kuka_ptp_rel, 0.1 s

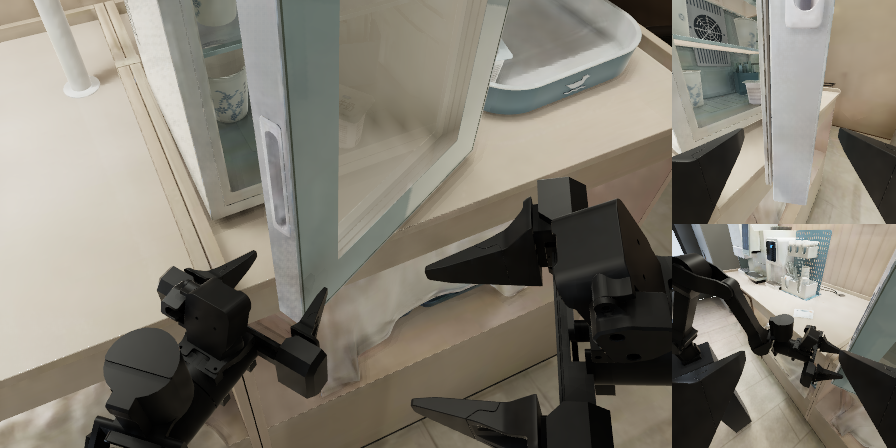R joints 55 45 49 -25 0 0, 173 -92 297, 54 76 -35, 82 -58 1, 86. L joints -41 126 55 70 16 0, 379 -59 98, 55 -84 -2, -84 -55 2, 86. Camera 41 38 615, 57 -27 -77, -42 -91 0

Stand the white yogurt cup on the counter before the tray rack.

R: PTP_REL {A1 0.22, A2 -0.18, A3 -0.39, A4 0.33, A5 0.04, A6 -0.12}
L: PTP_REL {A1 -0.18, A2 0.54, A3 0.50, A4 0.07, A5 -0.17, A6 0.00}
